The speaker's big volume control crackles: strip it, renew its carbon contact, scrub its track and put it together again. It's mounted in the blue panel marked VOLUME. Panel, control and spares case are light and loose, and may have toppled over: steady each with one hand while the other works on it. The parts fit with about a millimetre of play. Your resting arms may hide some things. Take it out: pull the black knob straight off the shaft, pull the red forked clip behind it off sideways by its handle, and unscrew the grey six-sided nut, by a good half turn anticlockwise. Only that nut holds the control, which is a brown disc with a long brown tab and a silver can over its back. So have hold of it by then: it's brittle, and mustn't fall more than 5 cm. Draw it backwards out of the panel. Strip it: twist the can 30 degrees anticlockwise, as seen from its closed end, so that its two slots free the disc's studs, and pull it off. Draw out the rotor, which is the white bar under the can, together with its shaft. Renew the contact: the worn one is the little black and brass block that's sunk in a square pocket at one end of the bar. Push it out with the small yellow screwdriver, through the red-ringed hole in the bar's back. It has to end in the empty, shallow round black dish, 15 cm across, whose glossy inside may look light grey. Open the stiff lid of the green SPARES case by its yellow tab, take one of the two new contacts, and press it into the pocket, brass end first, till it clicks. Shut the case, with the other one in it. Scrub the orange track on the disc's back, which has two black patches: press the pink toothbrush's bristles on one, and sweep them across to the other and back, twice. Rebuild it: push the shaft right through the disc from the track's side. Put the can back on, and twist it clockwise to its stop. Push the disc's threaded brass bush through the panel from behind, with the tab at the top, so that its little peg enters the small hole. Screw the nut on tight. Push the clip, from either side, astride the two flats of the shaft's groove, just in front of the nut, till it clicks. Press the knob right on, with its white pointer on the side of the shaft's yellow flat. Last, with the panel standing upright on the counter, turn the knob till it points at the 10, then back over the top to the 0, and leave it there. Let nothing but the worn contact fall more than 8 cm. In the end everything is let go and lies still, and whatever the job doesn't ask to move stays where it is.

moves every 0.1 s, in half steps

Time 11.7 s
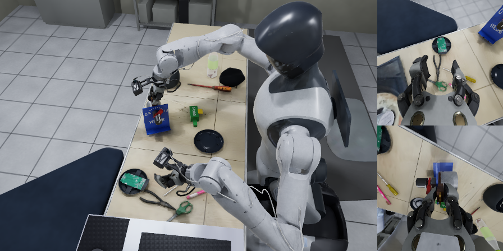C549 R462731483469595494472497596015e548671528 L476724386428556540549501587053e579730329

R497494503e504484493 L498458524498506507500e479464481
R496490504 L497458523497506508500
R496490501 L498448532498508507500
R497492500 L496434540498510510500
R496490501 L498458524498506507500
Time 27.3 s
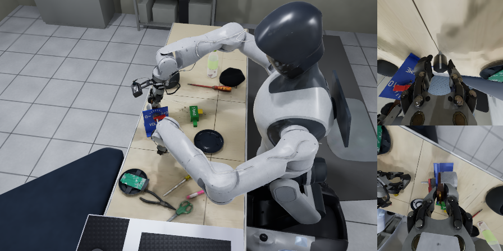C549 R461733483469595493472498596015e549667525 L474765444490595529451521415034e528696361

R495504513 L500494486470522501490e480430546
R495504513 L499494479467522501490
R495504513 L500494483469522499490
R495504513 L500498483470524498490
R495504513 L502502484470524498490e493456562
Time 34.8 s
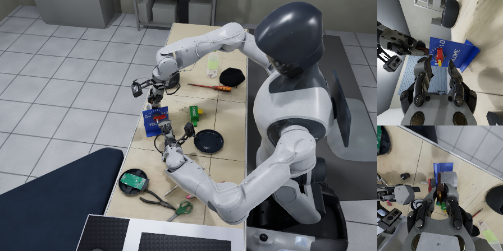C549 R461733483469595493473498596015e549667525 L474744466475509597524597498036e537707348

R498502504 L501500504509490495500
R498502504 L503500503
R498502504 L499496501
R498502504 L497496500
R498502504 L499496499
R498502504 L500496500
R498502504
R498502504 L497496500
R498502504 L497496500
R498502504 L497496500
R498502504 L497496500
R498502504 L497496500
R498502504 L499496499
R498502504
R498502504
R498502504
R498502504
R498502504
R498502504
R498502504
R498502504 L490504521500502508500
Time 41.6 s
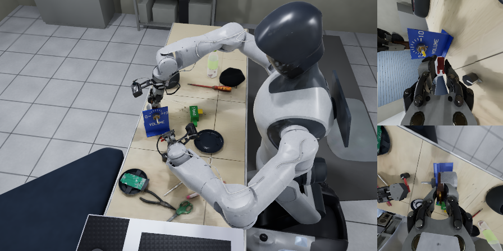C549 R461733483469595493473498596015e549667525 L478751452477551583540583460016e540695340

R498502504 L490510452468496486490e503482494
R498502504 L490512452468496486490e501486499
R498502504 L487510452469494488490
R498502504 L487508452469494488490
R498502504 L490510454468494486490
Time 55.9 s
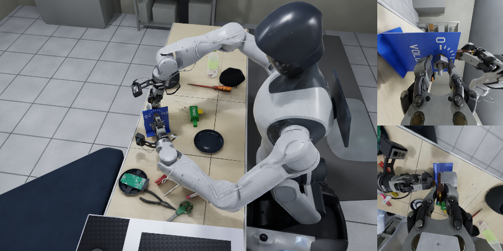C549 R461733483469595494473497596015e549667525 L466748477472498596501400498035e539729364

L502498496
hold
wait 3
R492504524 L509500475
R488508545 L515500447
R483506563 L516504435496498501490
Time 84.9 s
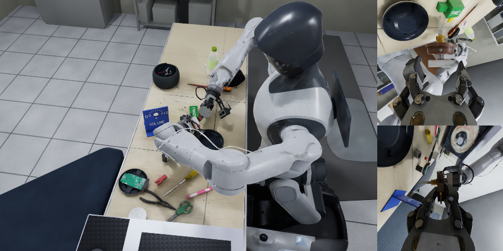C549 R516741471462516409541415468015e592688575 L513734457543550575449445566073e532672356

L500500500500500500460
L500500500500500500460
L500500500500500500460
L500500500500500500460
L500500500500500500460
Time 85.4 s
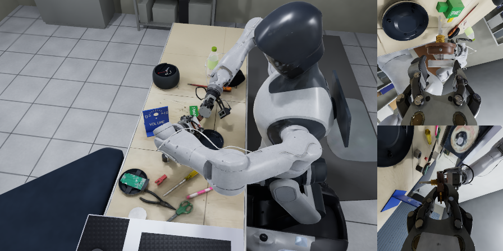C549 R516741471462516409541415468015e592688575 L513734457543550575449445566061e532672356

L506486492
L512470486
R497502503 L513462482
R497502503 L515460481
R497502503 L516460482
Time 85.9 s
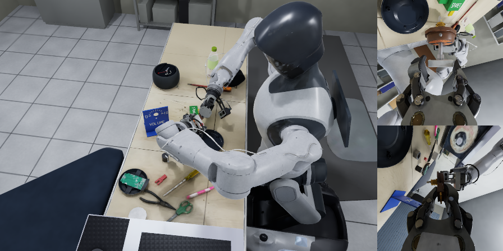C549 R517741471463516409541415468015e592688575 L516728454543551575449445566061e535669352

R497502503 L515460483
R497502503 L515460483
R497502503 L515458481
R497502503 L515458481
L516460482
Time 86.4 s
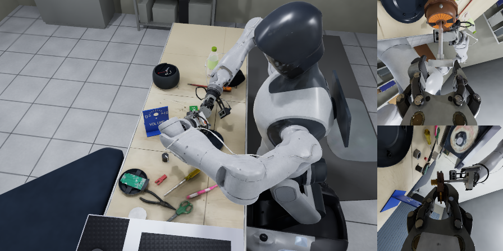C549 R516741471462516409541415468015e592688575 L520718449543551575449445566060e540666346

L516460482
L513460482
L506474489
L502490496
L501498499
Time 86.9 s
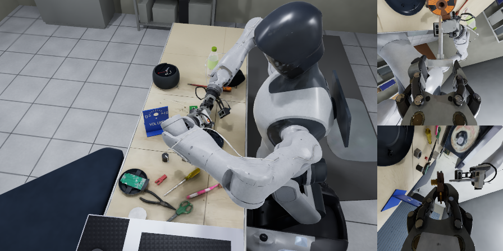C549 R516741471462516409541415468015e593689575 L523713447543551575449445566060e544664343

hold
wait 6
R505500528500504500490 L500500500515516522490
R510500560500508500490 L500500500529532545490
R504500560500510500490 L499500499522526537490
R501498559499512501490 L497500500520522533490
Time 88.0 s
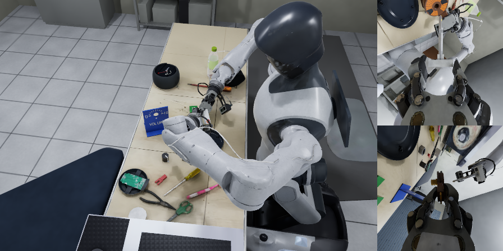C549 R518741481458516411539415466015e603691577 L522713446543549575478425562060e543666342

R507498565501512501490 L497500500523526539490
R507498577500514500490 L499502499523528539490
R502494551499510501490 L500500500515518524490e496518496
R501498554499512501490 L499500499513518526490e497520494
R505500567500512500490 L500500500522526537490
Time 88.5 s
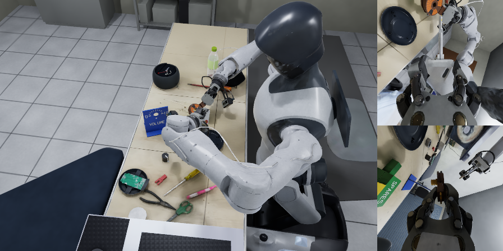C549 R521741495452517414537415463015e619698578 L522713446544549575516414548060e543669341

R504498579500514500490 L499500501524528540490
R499496557500512503490 L499502499515516524490
R497498525499508501490 L499500499522524534490
R497500506e499494501 L500500500534540556490
Re494490503 L499502501537544562490
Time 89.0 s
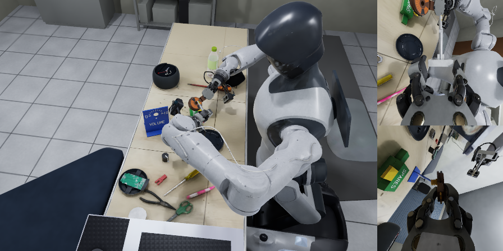C549 R521741504446516417535415461015e629703576 L521714446546549574560422515060e542672341

L497502500537542562490e494532494
L481526507519524546490e490532501
L467548515502506528490
L477542511497502514490
L477542514497502514490
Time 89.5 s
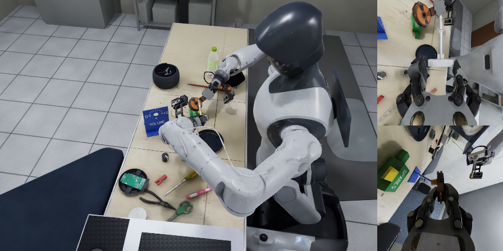C549 R521741503447516417535415461015e628702576 L515722448540556572583445496060e540676342

L467556515495500521490
L467562515494502522490
L466562516494504522490
L464562517494502522490
L468562516494502520490e481528521
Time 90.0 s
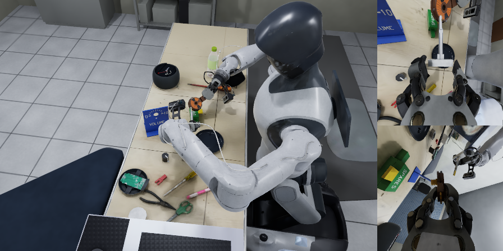C549 R521741504446516417534415461015e628702576 L506737452528567568593463498060e536679347

L467562515492504521490e481532521
L466560519492504521490
L467558520492504521490
L466560519492504521490
L466564516492504521490
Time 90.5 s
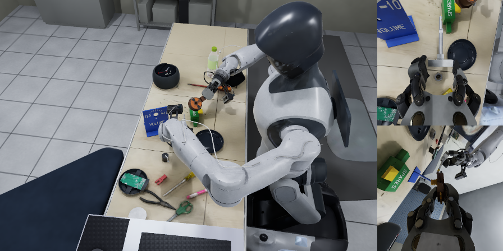C549 R521741504446516417534415461015e628702576 L496751456515576563598483496060e531685353

L467564515491504520490
L470564515490506518490
L474562513491504517490
L483548511494502511490e491532520
L491542505497502506490e495534513
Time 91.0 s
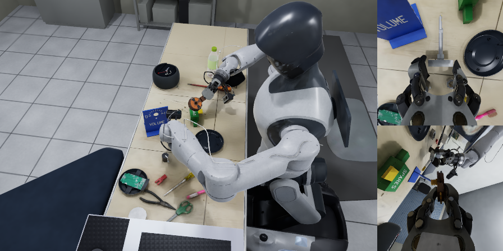C549 R521741504446516417534415461015e628702576 L489765459506582557600497494060e528690360

L494536506
L498534504499502501490
L500526503
L501522501
L500520500
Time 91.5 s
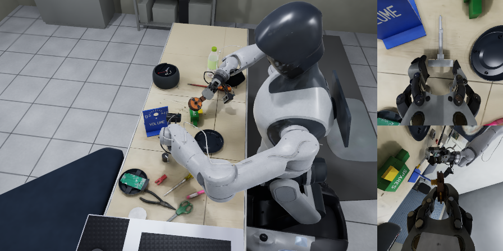C549 R521741504446516417534415461015e628702576 L488771459505582557600498494060e528694361

L501518501
L501514501
L501512501
L500514500
L500516500
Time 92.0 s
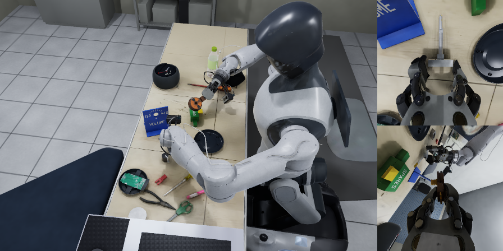C549 R521741504446516417534415461015e628702576 L488774460505582557600498494060e528695362

L500512500
L501508501
L501504501
L501502501499500501520
L501502501499500501520
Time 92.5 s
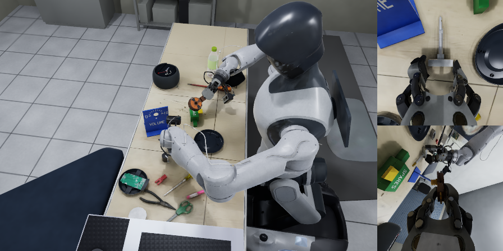C549 R521741504446516417534415461015e628702576 L488775460505582557600498494068e527696362

L503502500500502500517
hold
hold
hold
hold
hold
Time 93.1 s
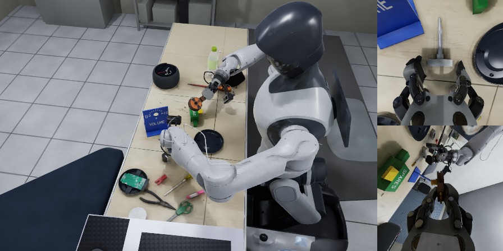C549 R521741504446516417534415461015e628702576 L488775460505582557600498493079e528695361

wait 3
L499474493
L499444484
L504428469497506506460
L511430456494514508460
L521438441490524510469
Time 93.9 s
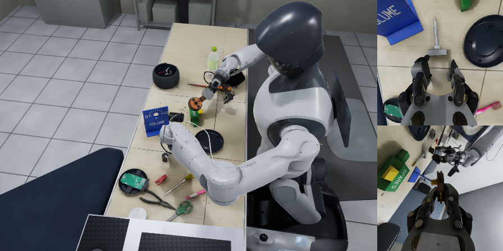C549 R521741504446516417534415461015e628702576 L491763452508585552599501485043e530689355

L524442433488530511487
L526446429487532512500e527476455
L527450427487532512500e528478457
L527456436490530510500
L524466438491528508500
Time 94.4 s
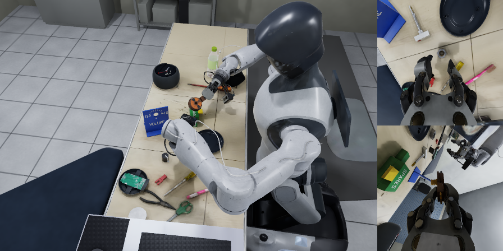C549 R521741504446516417534415461015e628702576 L498751434514591539590505456035e536680346

L514480456494518506500
L515490452493520507500
L523494437488528508500
L516496441487522507500e532384533
L514504437489520505500e526430519
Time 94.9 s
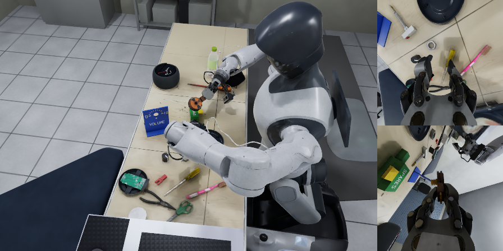C549 R521741504446516417534415461015e628702576 L503749423517593531579506439035e543658349

L523512434489528505500
L520512454491520503500
L518518461496518501500e510492493
L524528450494526503500e512498489
L521526452493520501500
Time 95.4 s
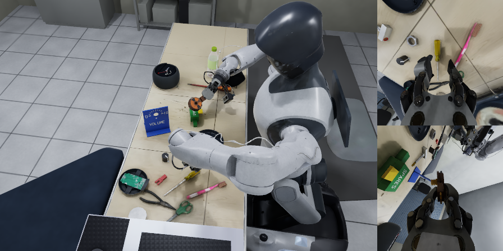C549 R521741504446516417534415461015e628702576 L508755410520596520563503423035e546654347

L521528458494520500500
L521532455494524500500
L524534458496520498500e503482511
L515518478499510499500e502468526
L511514473494510500500
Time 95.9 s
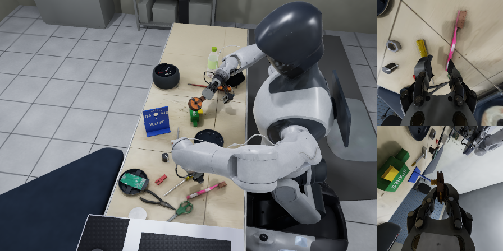C549 R521741504446516417534415461015e628702576 L512761401523597513550500413035e547652348

L510514476497512500500
L513516479497510500500e499480523
L510512485499508499500e498474530
L509508483496508498500
L503508486497506500500
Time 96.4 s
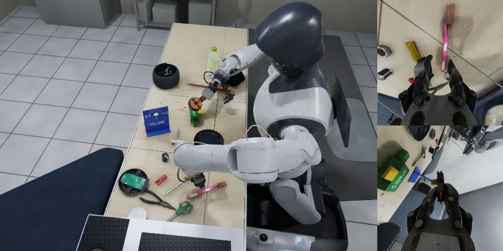C549 R521741504446516417534415461015e628702576 L515765396524597509543498410035e546649352

L504506490500506500500
L506506492e500486520
L506506492500504500500e499484523
L506506489497506500500
L504504496
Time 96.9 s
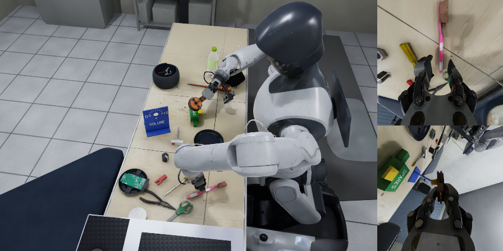C549 R521741504446516417534415461015e628702576 L515766394524597507539497408035e546648355

hold
hold
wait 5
L504520502
L508542503
L513546505
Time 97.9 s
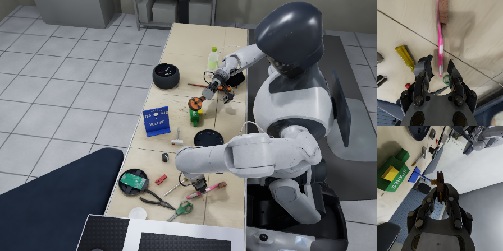C549 R521741504446516417534415461015e628702576 L516772394524597507538497408035e544650355

L513538505
L508528503
L506522503
L503512503
hold
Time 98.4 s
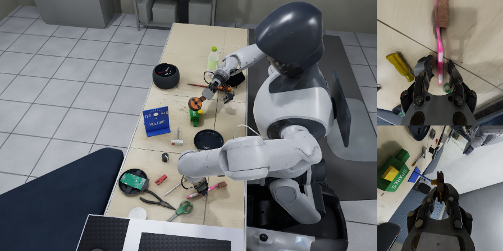C549 R521741504446516417534415461015e628702576 L518777395525597507538497408035e541653355

L496500501500500500465
L496500501500500500465
L497498500500500500479
L499498501500500500490
L497500500500500500490
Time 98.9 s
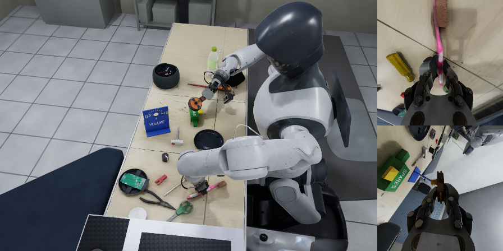C549 R521741504446516417534415461015e628702576 L518777395525597507538497408010e541653356

L497500500500500503490
L497480500
L499460501
L496450498
L497448497
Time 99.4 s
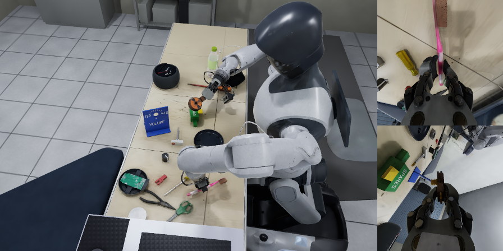C549 R521741504446516417534415461015e628702576 L518770395524597507538497407010e544649355

L497468497
L496490498
hold
hold
R496500482492492497490 L491480520511504497490
R491500462485484493490 L483462543520508495490
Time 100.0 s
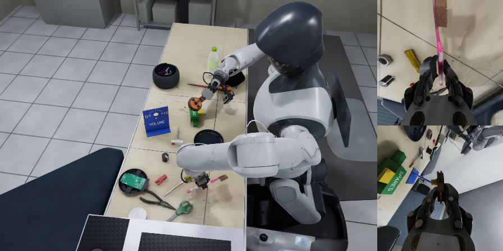C549 R520740501449512415535412467015e624701577 L518765398527596511536501407010e547647354

R494508467490486493490 L478468538516506499490
R497510470492486494490 L478466538516508502490
R494508467487484493490 L478458546523510501490
R494510464489484491490 L473454550523510501490
R495510463490484490490 L475456549523508501490
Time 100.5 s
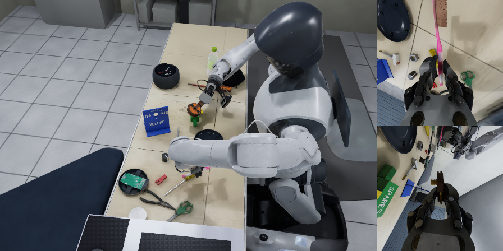C549 R518741493461505408533407481015e606694578 L513755410529592526528518406010e547647354

R497510462489482491490 L476454553525510501490
R495508463490482493490 L476456550524510502490
R495510463492482491490e441508487 L475456549524508502490
R494506462489482491490e444516484 L476454553525508501490
R494506464487484493490 L476456550524508502490
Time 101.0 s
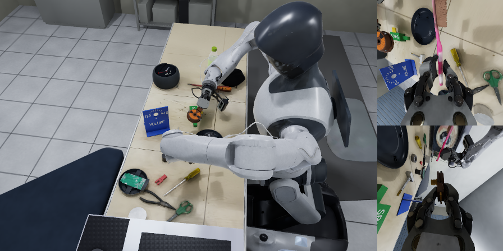C549 R516741484475497403528404496015e591694574 L508743423532584544520539410010e545649354

R494508462489482491490 L476456550524508502490
R493508460489482491490 L477456555525508503490
R494506464490484493490e459530481 L478462549524508505490e486522497
R499506479496490496490e487530493 L479462550525508503490e485526495
R500502494 L475458555531508504490
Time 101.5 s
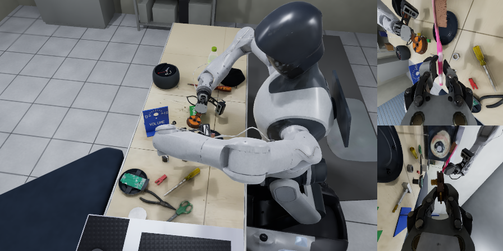C549 R515742476486490401522403506015e581699570 L503732437534573559511559420010e541654354

L481468541523506503490
L481474541524504505490
L476468553534508507490
Re513516505 L473472553538508508490
Re513520505 L475480552537506509490
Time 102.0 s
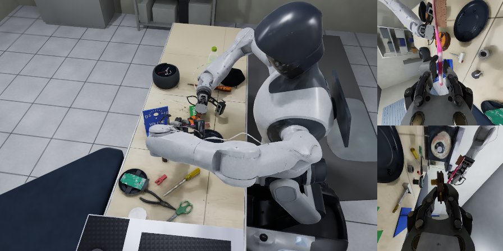C549 R515743476486491401522403506015e582700571 L497724449534556576502580440010e536661356

L478486546537504509490
L478490543537504509490
L476498539537502509490
L476502539537500509490
L476504536535500511490
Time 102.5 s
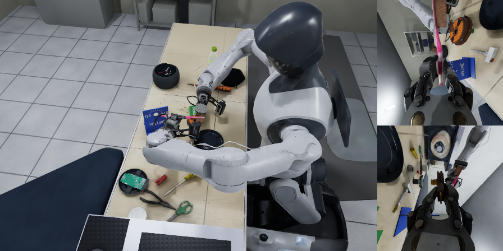C549 R515743476486490401522403506015e583702571 L492722459532531589491595471010e531672358

Re508514503 L476504536535500511490
Re510516502 L485502522521498505490e489540505
L490504518518498505490e493536504
L484496521522496509490
L485502522521496508490
